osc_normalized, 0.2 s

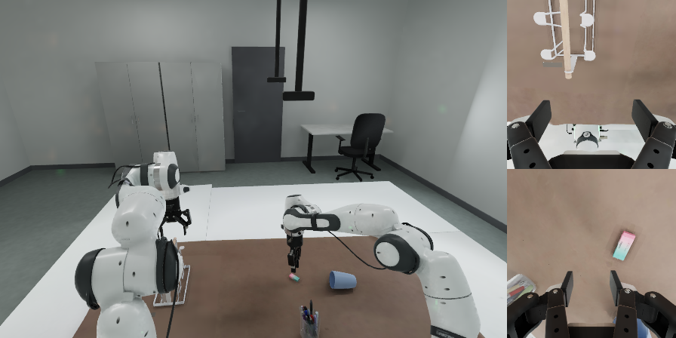R 558 -87 99, -26 -1 -97, 84 -50 -22, 49. L 513 436 337, -15 -3 -99, 5 -100 3, 88. Camera -411 180 976, 93 -7 -36, -7 -100 0

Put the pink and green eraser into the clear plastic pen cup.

[0.096, 0.005, -0.118, -0.143, -0.045, -0.156, -0.10, 0.000, 0.000, 0.000, 0.000, 0.000, 0.000, -0.99]
